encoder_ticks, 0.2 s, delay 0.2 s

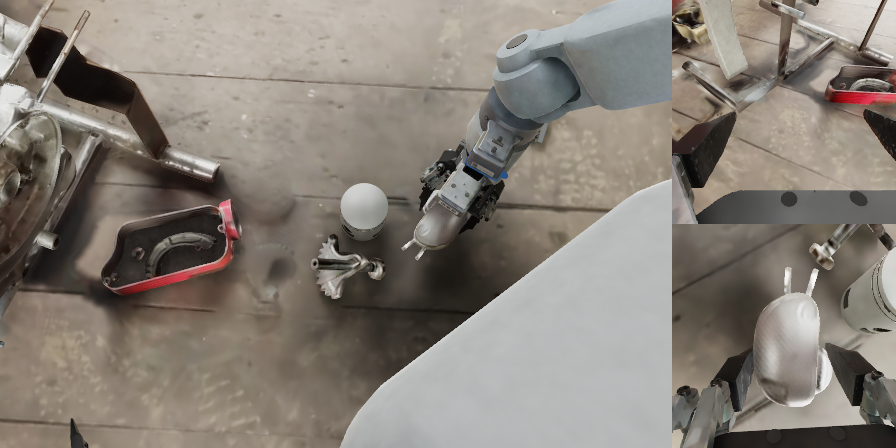R joints -21 30 -68 86 -1 8 -34, 246 -238 50, -10 41 -91, 93 36 6, 62. L joints 119 -59 -48 -115 -25 6 15, 305 333 235, 79 -21 -57, -27 -96 -1, 101. Camera 108 52 1194, 19 -14 -97, -60 -80 0
1804,2389,1271,3024,2038,2135,1666,62,3400,1376,1502,745,1759,2119,2214,101

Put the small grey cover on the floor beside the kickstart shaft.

1826,2355,1279,3075,2047,2124,1643,21,3400,1376,1502,745,1759,2119,2214,101
